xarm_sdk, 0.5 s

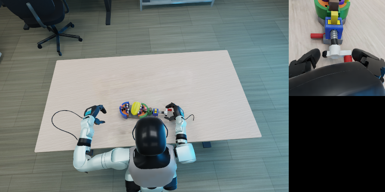R 321 -122 52, 23 79 -57, 97 -21 10, 61, tips -14 45 128, -15 116 126, -47 42 56. L 261 272 174, -3 -49 -87, 100 -7 0, 47, tips 13 52 127, 14 107 132, 46 40 54. Camera -112 27 1105, 47 -1 -88, -5 -100 -2
right.set_servo_cartesian([320.7, -122.0, 52.1, 170.1, -54.7, 85.8])
right.set_gripper_position(540)
right.move_thumb(-14.4, 45.3, 127.8)
right.move_index(-15.1, 116.1, 126.4)
right.move_middle(-46.9, 42.4, 55.7)
left.set_servo_cartesian([260.9, 271.8, 173.6, 179.8, 29.7, 85.8])
left.set_gripper_position(423)
left.move_thumb(12.9, 51.9, 127.4)
left.move_index(14.1, 107.5, 131.5)
left.move_middle(45.8, 39.6, 54.2)

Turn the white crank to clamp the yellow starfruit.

right.set_servo_cartesian([317.0, -136.4, 63.3, 170.4, -54.6, 85.8])
right.set_gripper_position(568)
right.move_index(-15.0, 115.7, 126.4)
right.move_middle(-46.9, 42.4, 55.5)
left.set_gripper_position(479)
left.move_thumb(12.8, 52.0, 127.4)
left.move_index(14.1, 107.4, 131.5)
